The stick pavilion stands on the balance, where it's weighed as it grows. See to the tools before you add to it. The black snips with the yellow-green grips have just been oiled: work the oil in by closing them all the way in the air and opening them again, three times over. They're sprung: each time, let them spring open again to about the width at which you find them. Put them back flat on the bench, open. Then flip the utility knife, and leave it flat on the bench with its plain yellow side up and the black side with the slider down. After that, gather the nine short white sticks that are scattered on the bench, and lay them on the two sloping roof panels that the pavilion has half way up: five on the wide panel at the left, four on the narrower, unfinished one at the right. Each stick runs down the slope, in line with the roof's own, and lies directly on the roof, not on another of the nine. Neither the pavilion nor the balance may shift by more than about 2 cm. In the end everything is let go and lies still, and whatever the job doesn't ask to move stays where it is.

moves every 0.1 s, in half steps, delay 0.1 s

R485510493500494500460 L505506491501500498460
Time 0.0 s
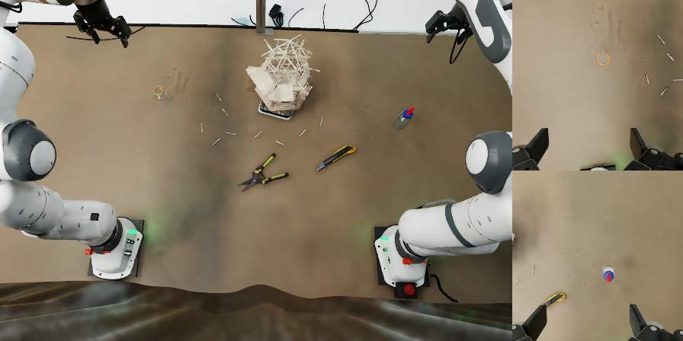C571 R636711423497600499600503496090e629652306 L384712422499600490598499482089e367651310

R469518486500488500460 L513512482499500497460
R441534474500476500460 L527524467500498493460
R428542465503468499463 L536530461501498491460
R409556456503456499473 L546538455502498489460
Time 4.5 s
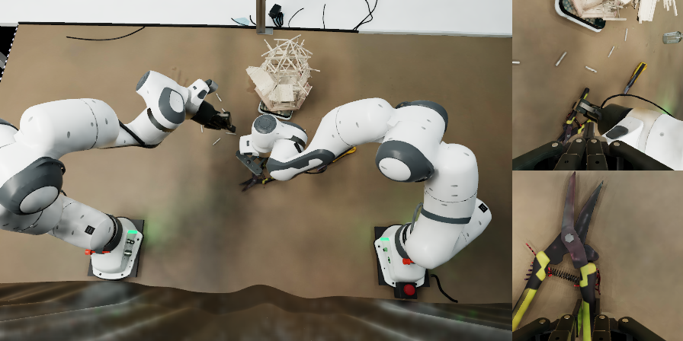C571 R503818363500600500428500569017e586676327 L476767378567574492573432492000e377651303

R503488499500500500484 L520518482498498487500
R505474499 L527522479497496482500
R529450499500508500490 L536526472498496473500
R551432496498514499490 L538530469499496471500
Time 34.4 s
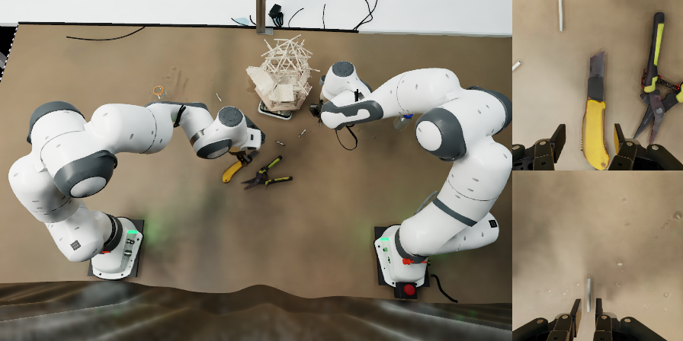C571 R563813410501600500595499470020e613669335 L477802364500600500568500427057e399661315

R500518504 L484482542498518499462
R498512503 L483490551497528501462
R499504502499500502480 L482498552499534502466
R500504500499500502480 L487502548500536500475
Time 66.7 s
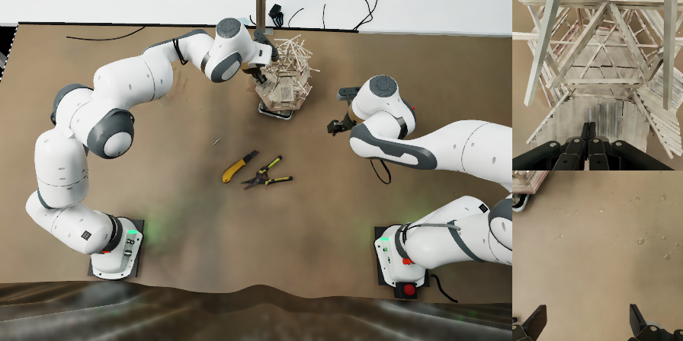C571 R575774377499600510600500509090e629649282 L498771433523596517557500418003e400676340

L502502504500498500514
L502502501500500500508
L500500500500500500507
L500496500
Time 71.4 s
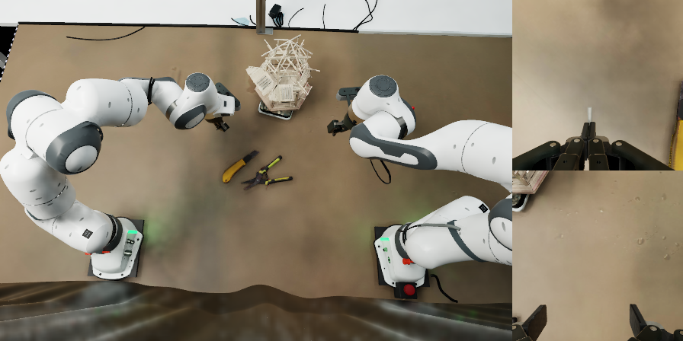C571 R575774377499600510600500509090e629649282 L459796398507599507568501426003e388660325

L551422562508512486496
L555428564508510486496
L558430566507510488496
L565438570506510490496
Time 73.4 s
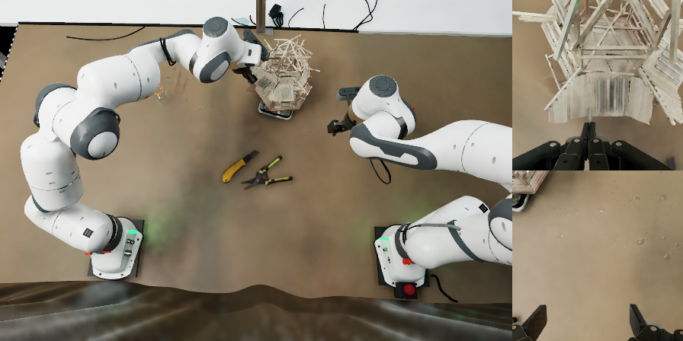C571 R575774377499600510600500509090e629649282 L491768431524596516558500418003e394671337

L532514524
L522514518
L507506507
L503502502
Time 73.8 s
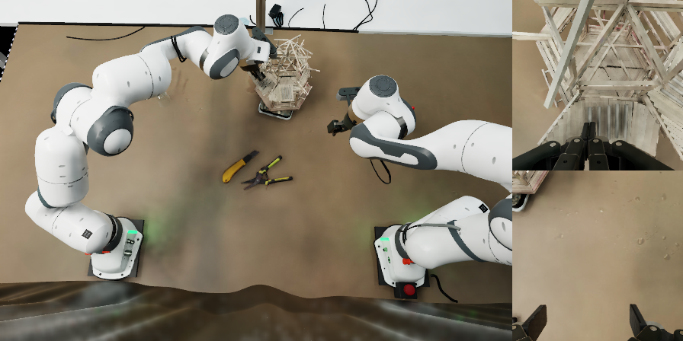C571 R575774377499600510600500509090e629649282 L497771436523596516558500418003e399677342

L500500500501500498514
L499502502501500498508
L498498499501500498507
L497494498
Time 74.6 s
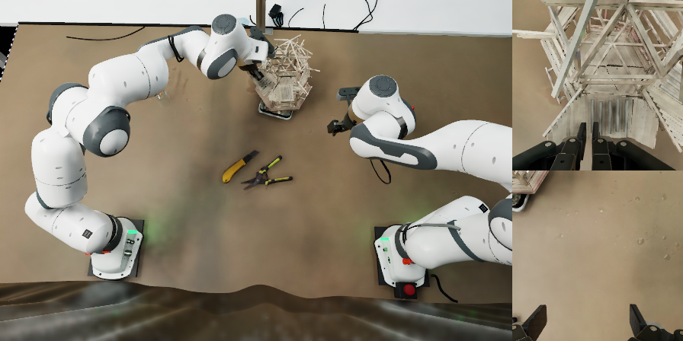C571 R575774377499600510600500509090e629649282 L494768434523596517558500418011e396674339

L412496449495500504500
L397496449493502507500
L388504453492502509540
L386510456491500511540
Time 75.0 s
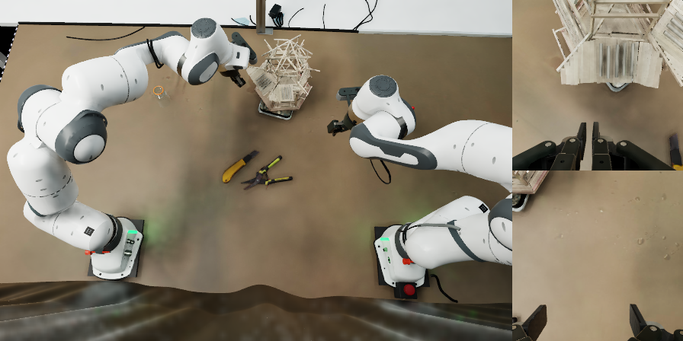C571 R575774377499600510600500509090e629649282 L475767425519597513558500418013e388664331

L386518464490500513540
L384520467490502513540
L403520478493502507540
L423520484495500504540
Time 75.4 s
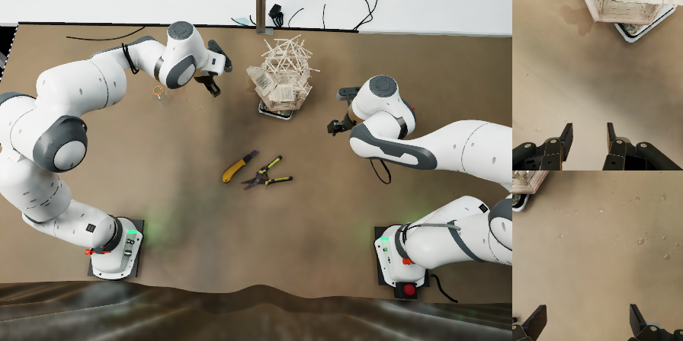C571 R575774377499600510600500509090e629649282 L451771419509599507558500418046e381658324

L457514490497500501538
L474508493500500500529
L490502497501500498520
L496500495501502498511
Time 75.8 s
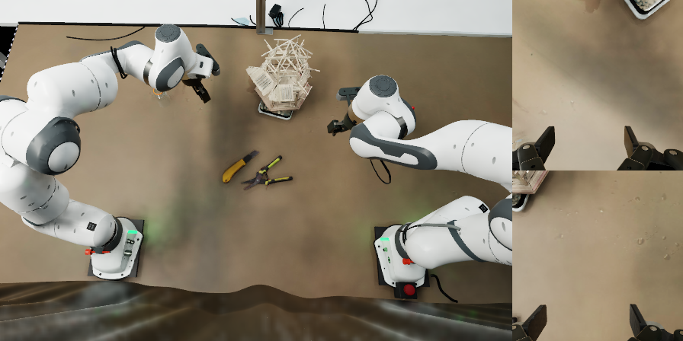C571 R575774377499600510600500509090e629649282 L442773417507600505558500419083e378656321

hold
hold
hold
hold
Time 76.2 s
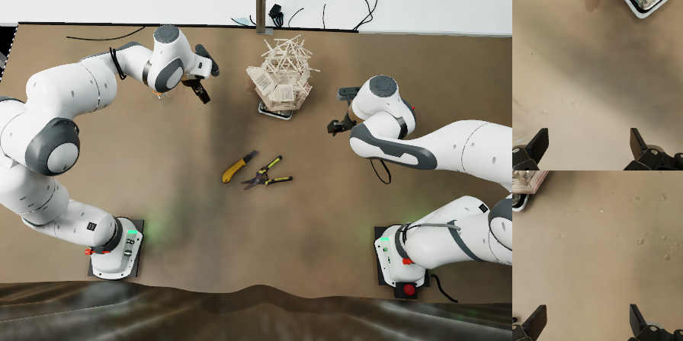C571 R575774377499600510600500509090e629649282 L442773417508600506557500418090e378656321

hold
hold
hold
hold
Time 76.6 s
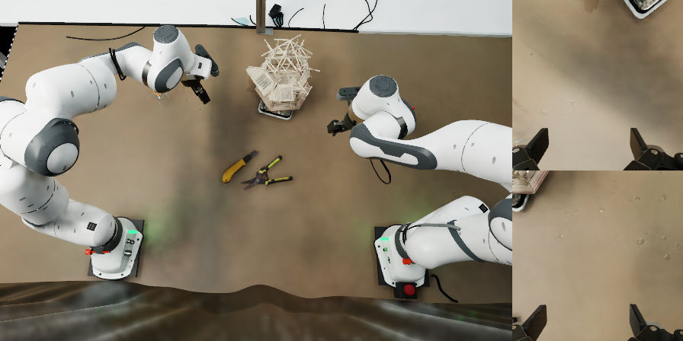C571 R575774377499600510600500509090e629649282 L442773417508600506557500418090e378656320

hold
hold
hold
hold
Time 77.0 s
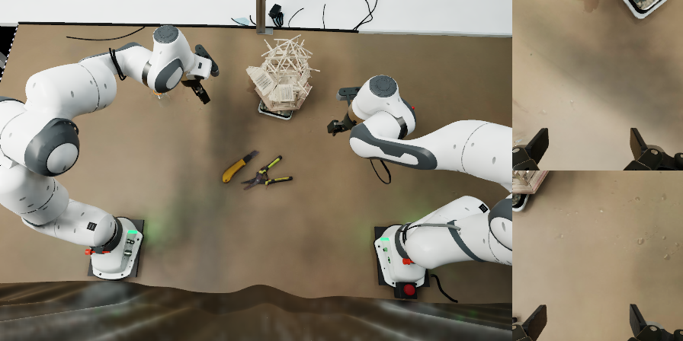C571 R575774377499600510600500509090e629649282 L442773417508600506557500418090e378656320

hold
hold
hold
hold
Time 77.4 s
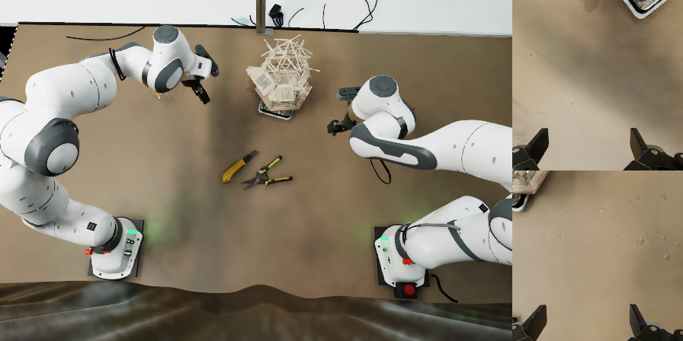C571 R575774377499600510600500509090e629649282 L442773417508600506557500418090e378656320

hold
hold
hold
hold
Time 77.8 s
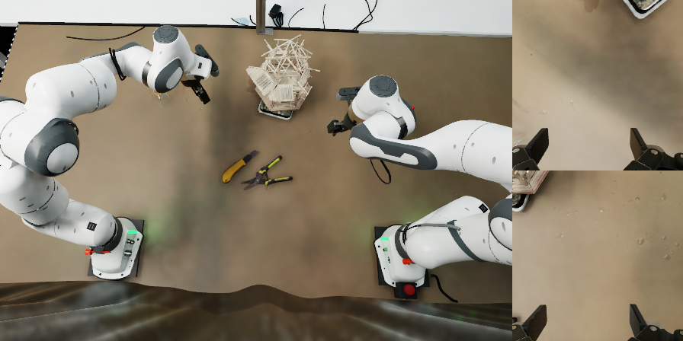C571 R575774377499600510600500509090e629649282 L442773417508600506557500418090e378656320

done
